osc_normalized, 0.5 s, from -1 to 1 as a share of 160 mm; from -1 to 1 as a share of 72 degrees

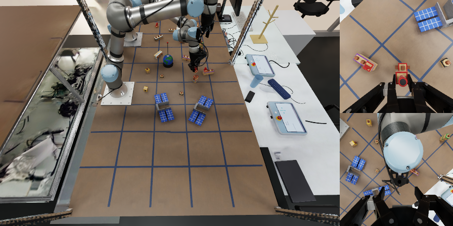R 652 -239 397, 0 0 -100, 72 69 0, 78. L 642 -220 115, 17 -17 -97, -72 -69 0, 31. Camera 434 -1131 991, -1 49 -87, 100 -1 -1

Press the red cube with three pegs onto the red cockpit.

[-0.001, 0.000, 0.003, 0.000, 0.000, 0.000, -0.77, 0.019, -0.035, -0.027, 0.000, 0.000, 0.000, 1.00]
